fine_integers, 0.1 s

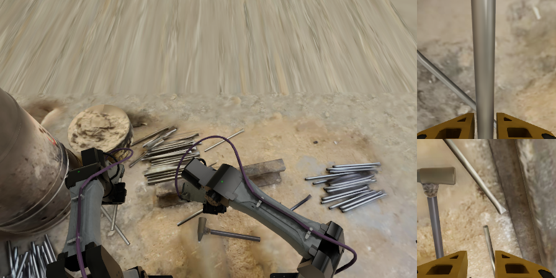R 239 27 190, 15 5 -99, 98 -13 14, 15. L 264 353 130, 7 3 -100, 1 -100 -3, 11. Camera 30 56 937, 50 -2 -87, -2 -100 1
23856,2676,18961,23008,20310,2182,1515,26391,35251,13042,-31067,-187,-1130,1071

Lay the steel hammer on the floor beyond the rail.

21946,2373,15125,23075,20206,1877,4826,26391,35251,13042,-31067,-187,-1130,0
